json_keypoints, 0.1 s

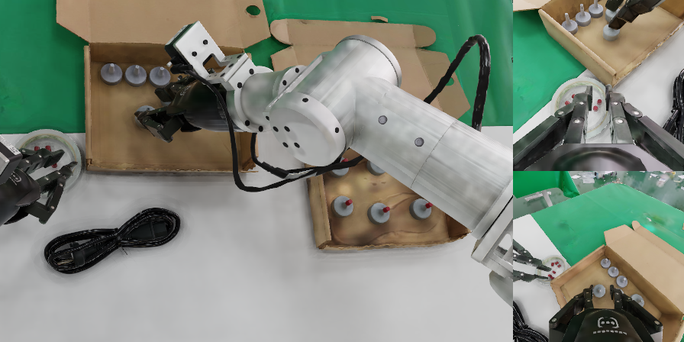R 492 103 48, 34 36 -87, 74 -68 0, 39. L 410 234 47, 49 -51 -70, -72 -69 0, 17. Camera 141 210 865, 28 -28 -92, -11 -96 26
{"right": {"points": [452.0, 60.0, 152.8, 470.5, 123.5, 48.3, 514.1, 83.4, 48.5]}, "left": {"points": [351.0, 295.5, 131.5, 396.5, 220.8, 47.3, 423.3, 246.6, 47.1]}}

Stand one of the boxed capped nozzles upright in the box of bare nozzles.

{"right": {"points": [437.3, 35.5, 188.1, 456.0, 100.0, 84.4, 499.6, 60.2, 84.3]}, "left": {"points": [341.2, 306.3, 156.6, 386.4, 231.9, 71.8, 413.7, 258.0, 71.9]}}
